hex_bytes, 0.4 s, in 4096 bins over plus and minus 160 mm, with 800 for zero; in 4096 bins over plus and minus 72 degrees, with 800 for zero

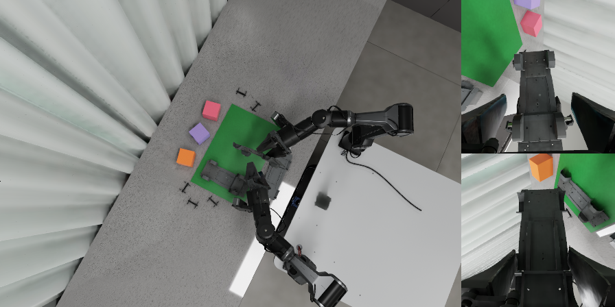R 125 1126 170, -82 32 -47, 47 85 -25, 67. L 94 1121 109, -12 34 93, -40 -88 26, 86. Camera 1327, 1 99 15, 100 -1 0

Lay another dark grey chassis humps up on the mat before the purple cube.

7F87FC7FD7FB7FF8016ED80A8087F97EF8127F7215
